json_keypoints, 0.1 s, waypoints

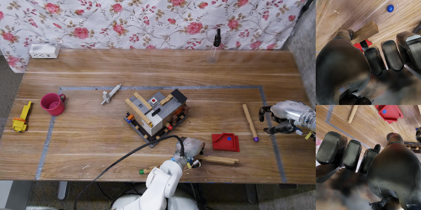R 468 -375 275, -5 34 -94, -99 -11 1, 26, tips 2 -153 238, 3 -187 239, 9 -150 145, 31 -152 139, 49 -153 126. L 404 -183 81, -6 -41 -91, 100 -7 -4, 15, tips -30 159 223, -30 185 222, -17 159 128, 3 163 122, 21 171 111. Camera 109 -12 1041, 49 1 -87, 2 -100 0
{"right": {"points": [473.6, -415.2, 388.1, 490.5, -372.1, 275.1, 445.1, -377.2, 275.7], "thumb": [1.5, -153.3, 238.3], "index": [2.7, -187.1, 238.8], "middle": [9.0, -149.7, 144.8], "ring": [30.6, -152.3, 138.6], "little": [49.4, -152.6, 125.9]}, "left": {"points": [412.2, -133.8, 190.3, 421.8, -183.8, 80.2, 387.1, -181.5, 81.7], "thumb": [-29.9, 159.0, 222.6], "index": [-30.1, 185.2, 221.5], "middle": [-17.0, 158.7, 127.9], "ring": [3.1, 162.6, 122.2], "little": [20.6, 170.9, 110.8]}}

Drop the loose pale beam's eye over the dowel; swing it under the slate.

{"right": {"points": [476.3, -419.4, 386.6, 492.9, -372.8, 274.6, 444.9, -377.9, 275.8], "thumb": [1.5, -153.4, 238.2], "index": [2.8, -187.0, 238.7], "middle": [9.1, -149.6, 145.0]}, "left": {"points": [411.1, -130.6, 206.5, 419.9, -176.1, 95.4, 399.9, -175.1, 95.2], "index": [-30.1, 185.1, 221.5]}}
